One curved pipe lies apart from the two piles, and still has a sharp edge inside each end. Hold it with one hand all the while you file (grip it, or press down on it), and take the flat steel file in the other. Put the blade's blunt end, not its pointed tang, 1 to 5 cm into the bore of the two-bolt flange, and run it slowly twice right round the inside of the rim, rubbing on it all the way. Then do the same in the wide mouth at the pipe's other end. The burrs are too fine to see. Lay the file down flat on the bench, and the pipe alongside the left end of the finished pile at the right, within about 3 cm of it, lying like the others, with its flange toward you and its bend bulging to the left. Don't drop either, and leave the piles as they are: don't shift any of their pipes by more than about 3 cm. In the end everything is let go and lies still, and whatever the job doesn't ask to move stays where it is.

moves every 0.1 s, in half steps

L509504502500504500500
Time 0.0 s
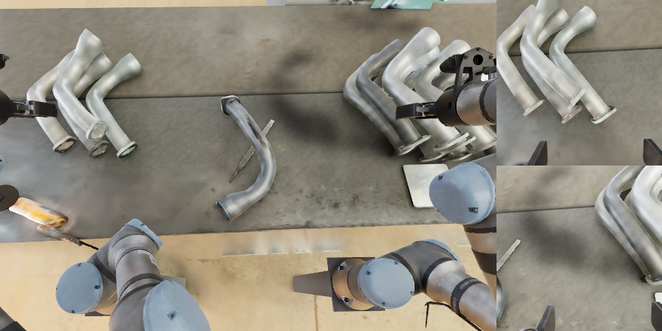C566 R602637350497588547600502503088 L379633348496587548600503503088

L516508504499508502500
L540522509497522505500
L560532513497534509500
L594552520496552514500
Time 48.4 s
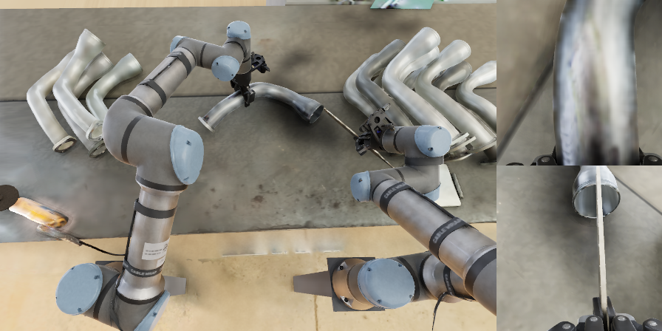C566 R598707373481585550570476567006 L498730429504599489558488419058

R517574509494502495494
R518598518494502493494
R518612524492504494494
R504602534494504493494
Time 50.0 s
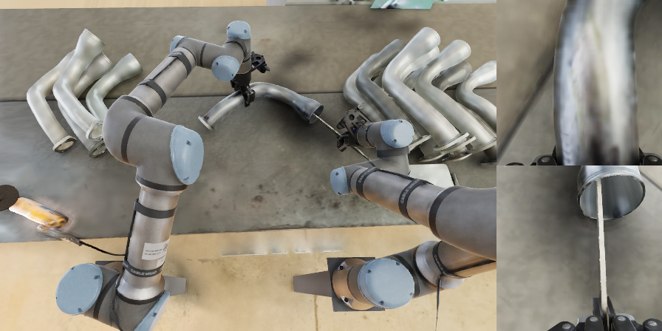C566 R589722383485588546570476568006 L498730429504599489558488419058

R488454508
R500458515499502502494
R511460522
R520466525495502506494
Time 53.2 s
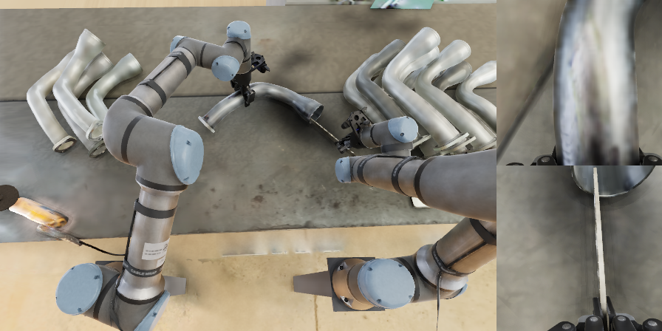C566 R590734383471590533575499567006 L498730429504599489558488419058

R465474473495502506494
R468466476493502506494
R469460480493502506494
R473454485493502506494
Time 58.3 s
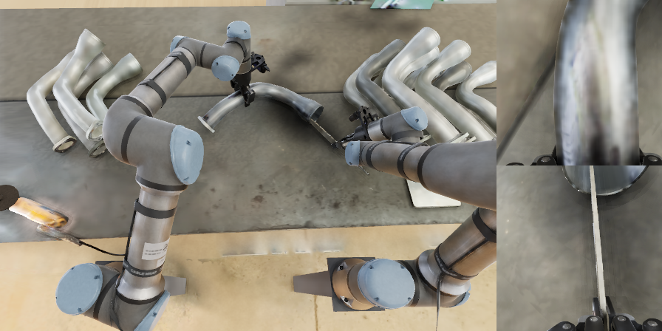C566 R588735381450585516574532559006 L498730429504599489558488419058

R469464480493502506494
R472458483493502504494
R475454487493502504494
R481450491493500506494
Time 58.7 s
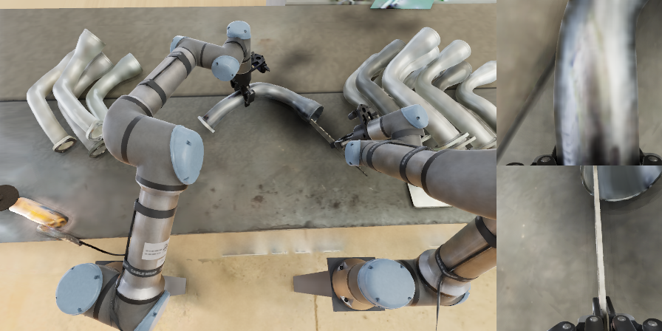C566 R584730379448584514574536557006 L498730429504599489558488419058

R484446496495500506494
R493444506495500506494
R502444512495502506494
R510448520495502506494
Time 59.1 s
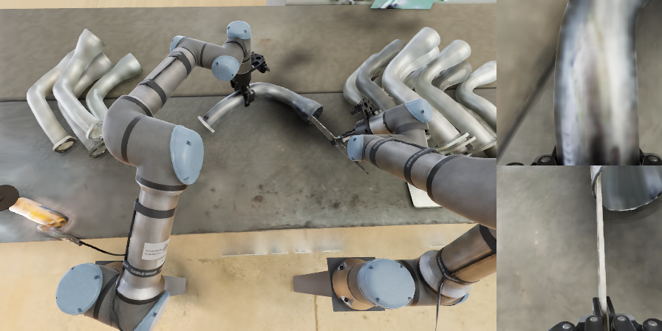C566 R583724379446583512573539556006 L498730429504599489558488419058

R518452526495502506494
R524458530495502506494
R528462531495500506494
R531468533493500506494
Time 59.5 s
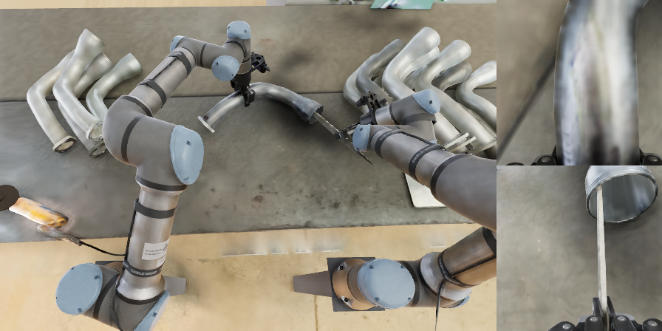C566 R586719383444582511572541555006 L498730429504599489558488419058

R533476534493500506494
R535484533493502506494
R537490535493502506494
R536498531495502506494
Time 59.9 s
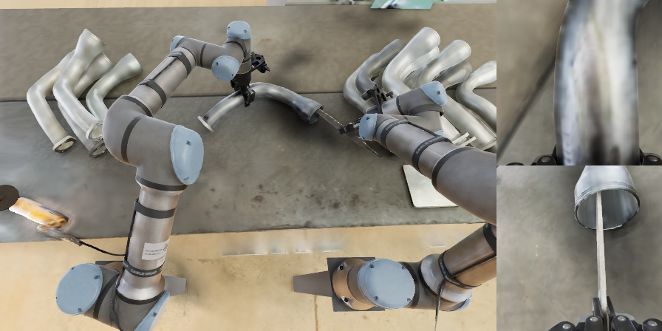C566 R590716387442581510572544554006 L498730429504599489558488419058

R536506529495500506494
R527520515
R517530501
R506536486
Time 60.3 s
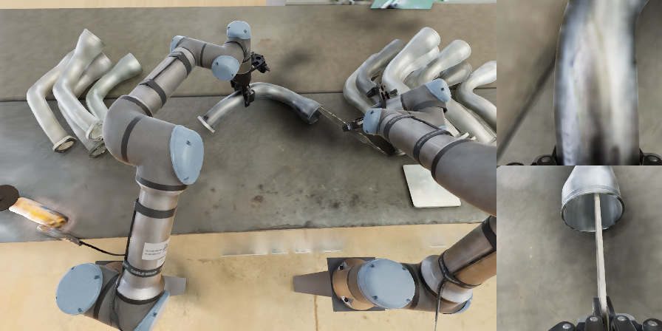C566 R593718390441580509571546553006 L498730429504599489558488419058

R496540474
R489538464
R485534456
R497522449
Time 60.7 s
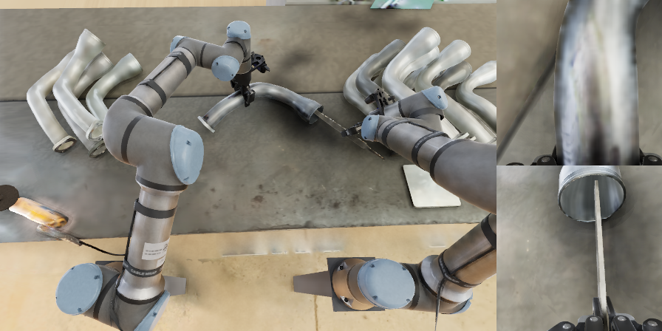C566 R593723386441580508571547553006 L498730429504599489558488419058

R513510444
R530496433
R544490424500498500494
R528492410498484501494
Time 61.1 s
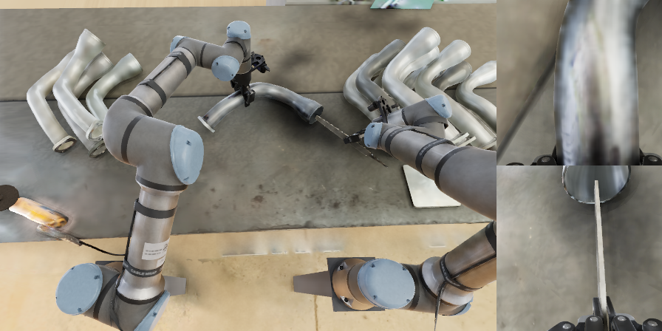C566 R595723380441580508571547553006 L498730429504599489558488419058

R506496400499472502494
R463504384499450504494 L499500498502500501490
R428510369498432507495 L501500496507500502490
R408518367498424507494 L501498496510500505490
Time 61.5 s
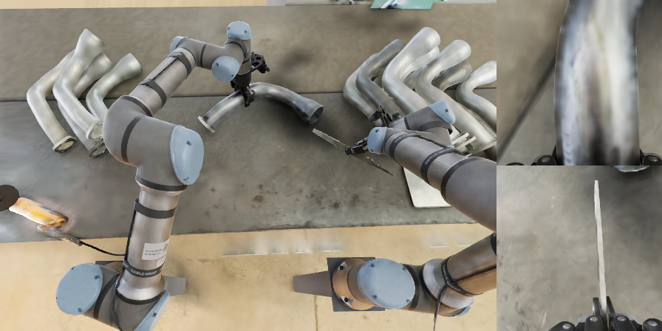C566 R593723366439579497559548565006 L498730429504599490558490419058

R398526368498420507495 L502496493514500504490
R416542394497436505494 L502494493514500506490
R436558419497450505495 L502494493514500506490
R459566447499468502494 L502494493514500504490
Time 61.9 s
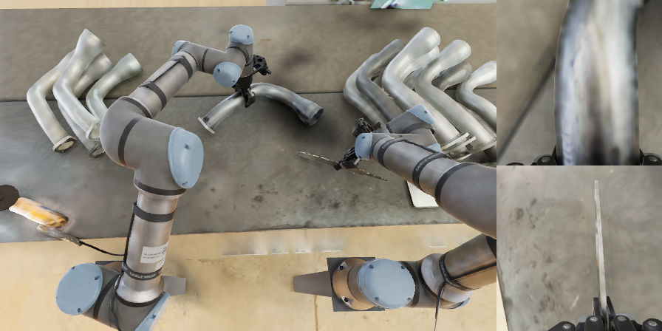C566 R583727354440578481540549578006 L498730429502600495558495419058

R476572468498482501495 L502494493512500505490
R489564483500490500494 L503494495509500502490
R493554490 L501494496
R496536493 L501496498
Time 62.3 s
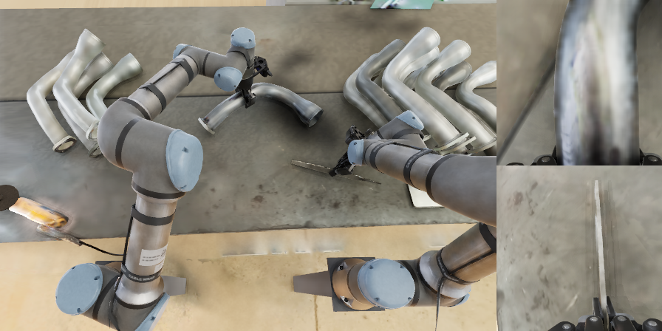C566 R581735350442578476533550580006 L498729428500600500558500419058

R498524494
R499514496
R499508496
R499504496
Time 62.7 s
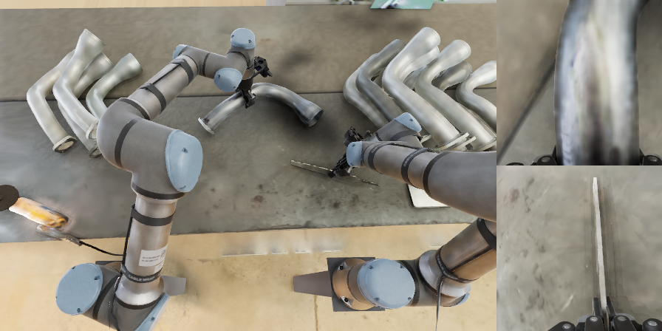C566 R581737350442578476533549580006 L498729428500600500558500419058

R499502496
R499502496
hold
hold
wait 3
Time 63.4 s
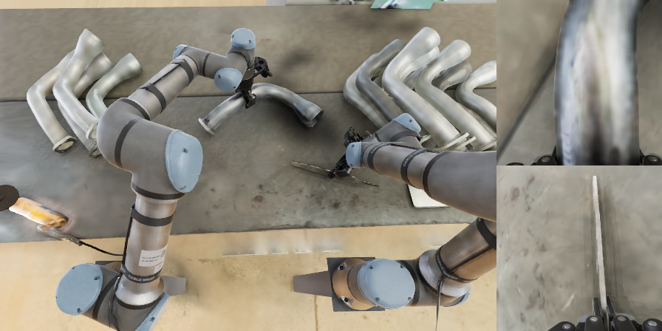C566 R580738350442578476533550580006 L498729428500600500558500419058

R505490503500500500540 L499488502500500500530
R509482503500500500540 L499478502501500502530
R519458509500502500540 L499448502501500502530
R528436517500502500540 L500422500500500500530
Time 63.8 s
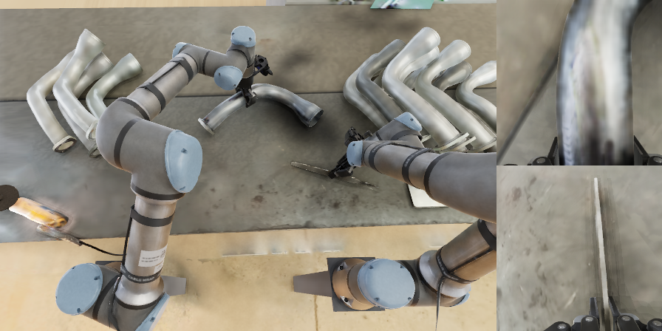C566 R581737350442578475533550580012 L498727428500600500558500419064

R519408530497510497540 L497382497500500500524
R508386541496518495540 L493354492499502498509
R475368564492534488540 L470340476505504488500
R446358585489550483540 L448334459510506478500
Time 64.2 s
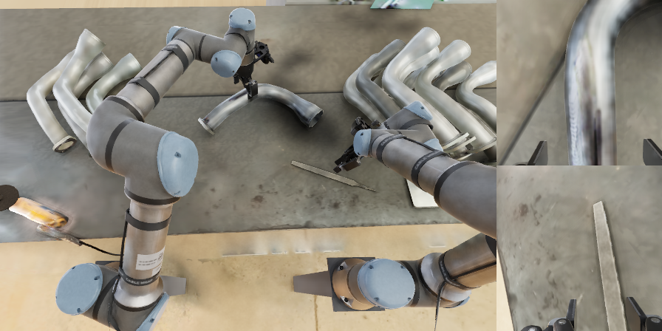C566 R582724355442579478540551577055 L497709427502600501557500418087

R412370610485568477539 L412354430518510463500
R388384627481582472528 L385376407525514451500
R369416643479592471514 L364398388528518441500
R358442653478600467500 L350412376533520436500
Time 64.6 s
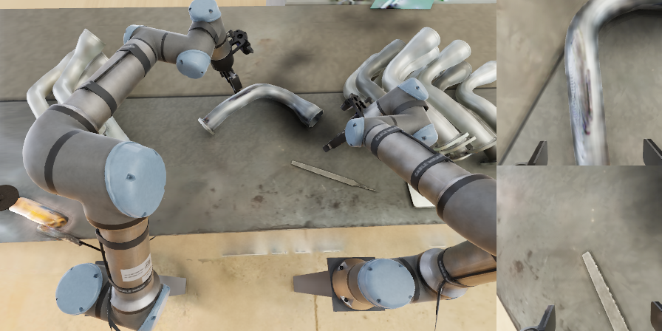C566 R570710369447584489566549556087 L485692418521597509553497415087

R351464659478604467500 L344420369534520433500
R349480664475606466500 L341424366536520431500
R347488667475608466500 L340426364536520431500
R345494667475610466500 L342426363536520431500
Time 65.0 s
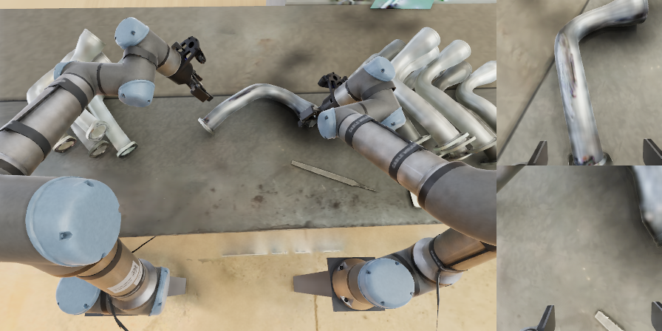C566 R553708388458591501589541517088 L466681403549585519544495410087

R345496665477610465500 L345426367536518431500
R345498665477610465500 L349426372534518433500
R346498663477608463500 L366434386532516438500
R346498663477608463500 L380442400528514446500
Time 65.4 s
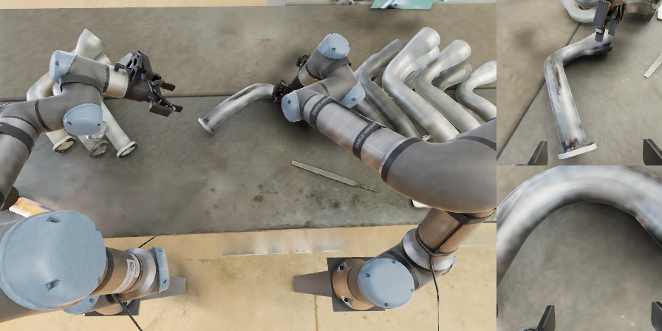C566 R535707408474596506592527471088 L447672387572565524534497406087

R351498657477606465500 L409456425523508458500
R353500652477604465500 L432468445516506468500
R369500635478592469500 L456482465511502480500
R385500620481582472500 L475492478505502488500
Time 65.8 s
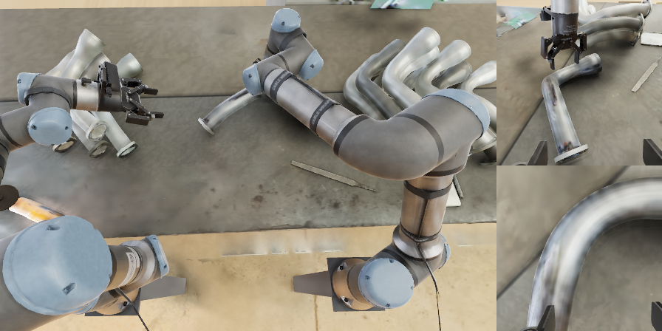C566 R517707427491600504574509433088 L438667380581552527531500405087

R412500591485562479500 L486498488502500493500
R436500567489546484500 L494502493
R460500541495530489500 L497504497
R476500524496518495500 L499506498
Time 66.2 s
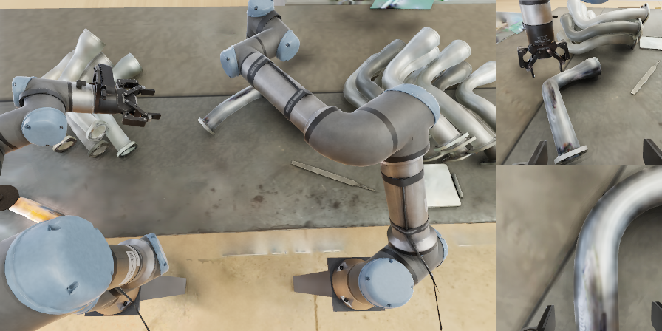C566 R509707436499600500558501419088 L437666379582550527531501405087

R487500512499510496500 L499506498
R493500506 L500506500
R497500503 L500504500
hold
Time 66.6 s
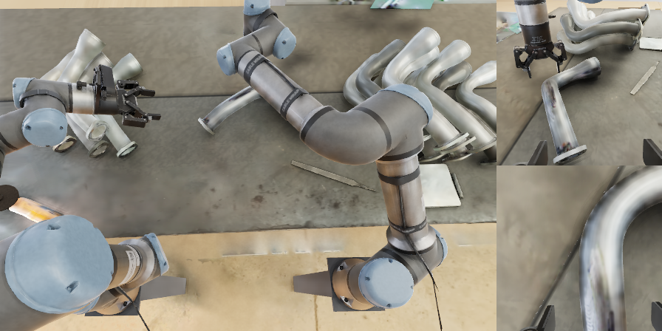C566 R507707437500600500556500417088 L437667379582550527531500405087

hold
hold
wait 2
R499508496
R498518492500496500500
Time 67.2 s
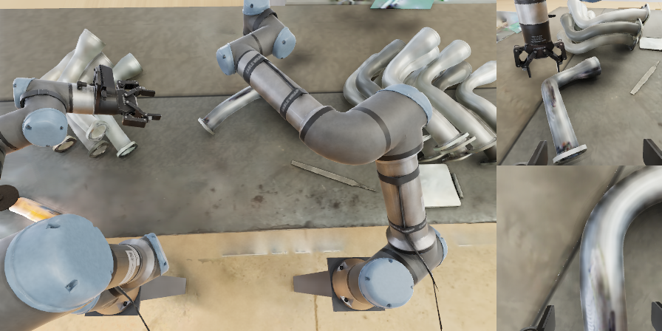C566 R507708437500600500555500417088 L437667379582550527531500405087

R494542485500494500500
R489564478500492500500
R490586480500492500500
R493600483501494502500
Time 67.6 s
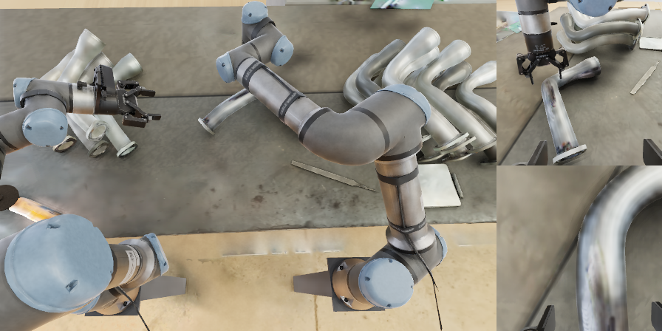C566 R506713435500600500557500418088 L437667379582550527531500405087

R495604489
R498602492
R499586496
R499570496
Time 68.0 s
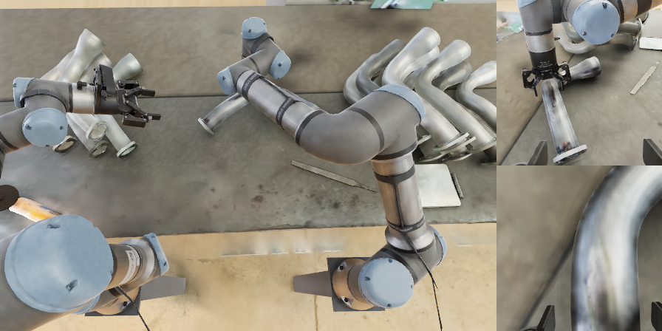C566 R506725434500600500558500419088 L437667379582550527531500405087

R499548498
R499530498
R499516498
R499508498
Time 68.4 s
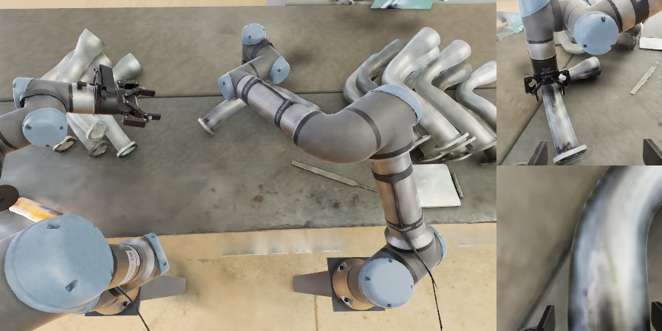C566 R506730434500600500558500419088 L437667379582550527531500405087

R499504498
hold
hold
hold
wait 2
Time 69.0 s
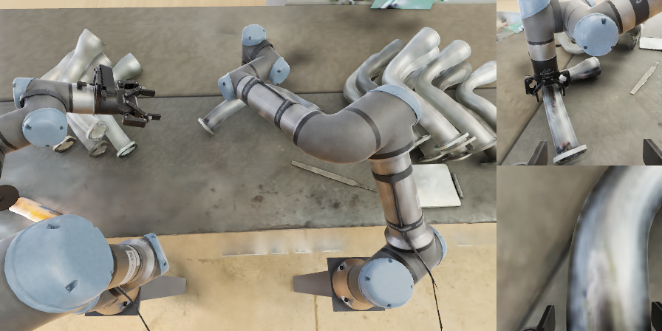C566 R506731434499600500559500419088 L437667379582550527531500405087

R501500502500500500460
R501502502500500500460
R501502502500500500460
R501502502
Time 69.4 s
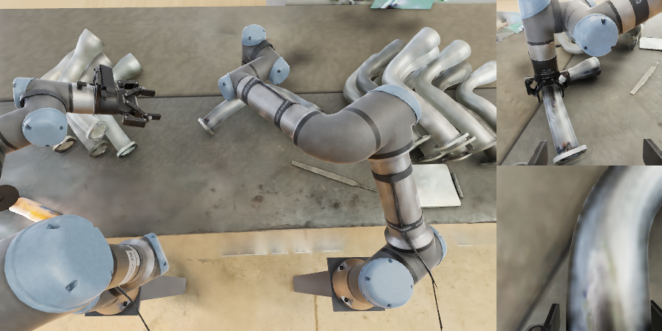C566 R506731434500600500559500419072 L437667379582550527531500405087

R501500502500500500460
R501498502500500500460
R501498502500500500460
R501496502500500500460
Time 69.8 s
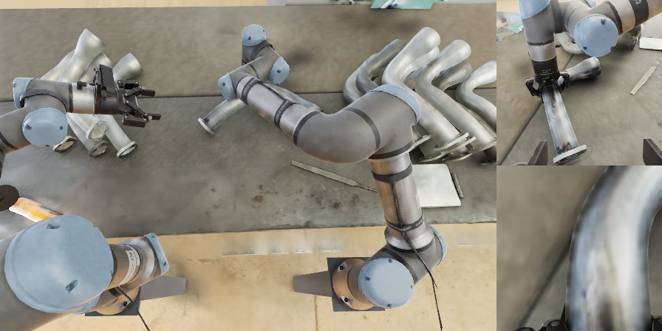C566 R506731434500600499559500419058 L437667379582550527531500405087

R501490502500500500460
R502484501
R513476500500492500490
R523470499500484500490
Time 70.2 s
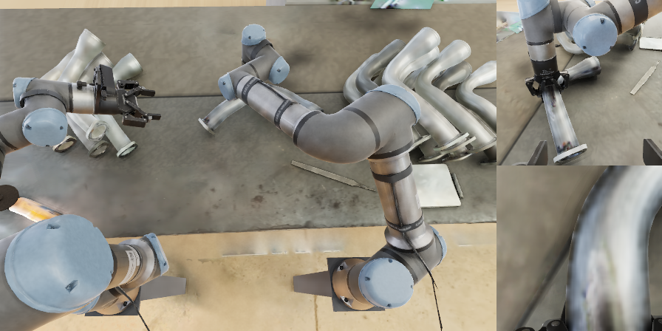C566 R506731434500600499559499420058 L437667379582550527531500405087

R544470499502468499490
R562474498502456499490
R582482496502442499490
R595488497502434501490
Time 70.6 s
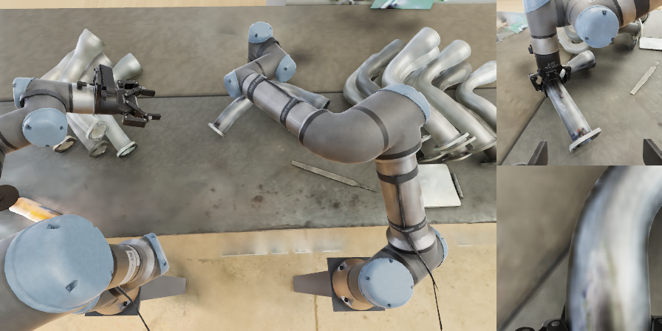C566 R513729433500600499572499431058 L437667379582550527531500405087

R602490499501428502490
R608490497501426502490
R610492497501424502490
R613492495501424502490
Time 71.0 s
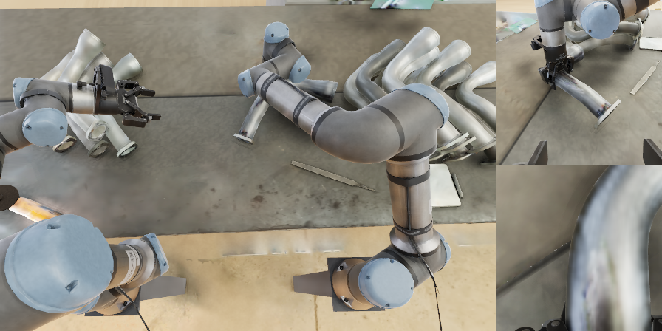C566 R525728433500600499590500456058 L437667379582550527531500405087

R615492495501424502490
R617492494501426502490
R617492494502428501490
R619492494502430499490
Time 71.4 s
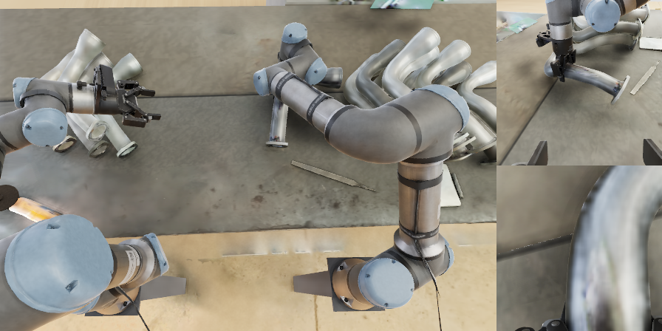C566 R538728432500600498598500482058 L437667379582550527531500405087

R619492494502434499490
R619492494502436499490
R621492491502440499490
R621492491501442502490
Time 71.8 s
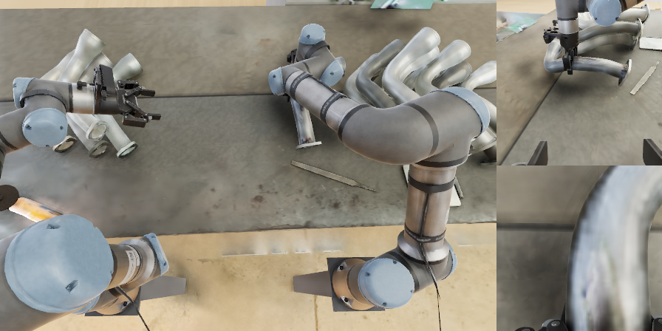C566 R554728431500600499599500513058 L437667379582550527531500405087

R620492489501446502490
R620492489501448502490
R618492490502452501490
R618490490502454501490
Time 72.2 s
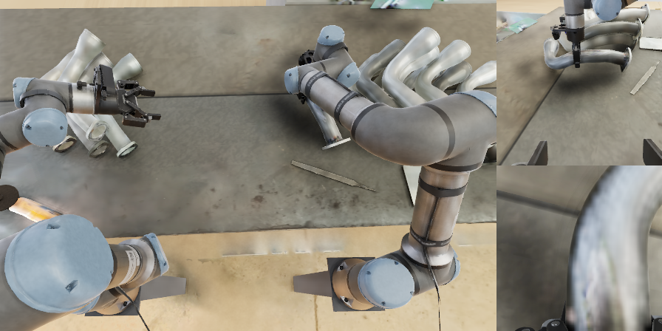C566 R566728430500600498595501532058 L437667379582550527531500405087

R608490491502460499490
R600492491502464499490
R577492494502472499490
R559492495502478499490
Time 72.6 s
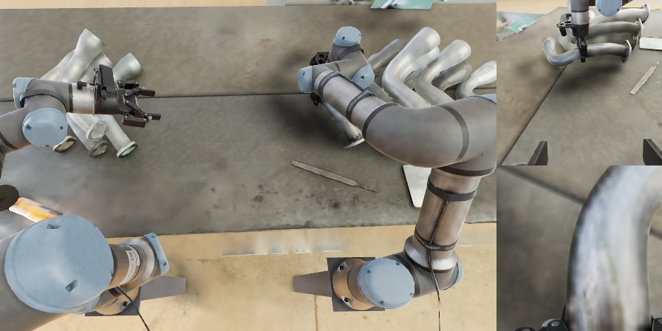C566 R580728429500600498588501548058 L437667379582550527531500405087

R539492497502486499490
R523492499502492499490
R513492500
R506492500
